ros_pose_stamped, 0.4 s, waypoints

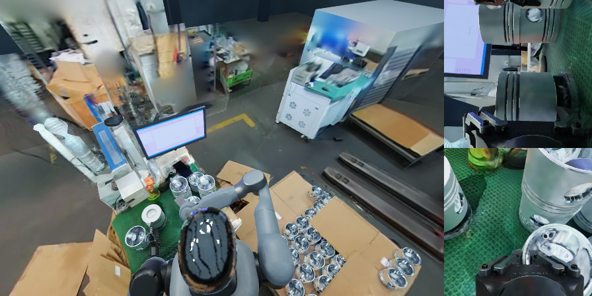R 391 185 68, 41 23 -88, 63 -77 9, 12. L 305 362 84, 98 19 0, 0 0 -100, 98. Camera -84 -33 1177, 66 -3 -75, -7 -100 -2
right_pose: {position: {x: 0.3915, y: 0.1846, z: 0.0683}, orientation: {x: -0.910, y: -0.335, z: -0.241, w: 0.038}}
right_gripper: {position: 0.0118}
left_pose: {position: {x: 0.3052, y: 0.3620, z: 0.0845}, orientation: {x: -0.544, y: 0.450, z: -0.451, w: 0.546}}
left_gripper: {position: 0.0978}

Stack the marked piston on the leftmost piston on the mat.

right_pose: {position: {x: 0.3881, y: 0.1821, z: 0.0869}, orientation: {x: -0.910, y: -0.336, z: -0.240, w: 0.037}}
right_gripper: {position: 0.0000}
left_pose: {position: {x: 0.3055, y: 0.3626, z: 0.1405}, orientation: {x: -0.549, y: 0.448, z: -0.449, w: 0.544}}
left_gripper: {position: 0.0563}
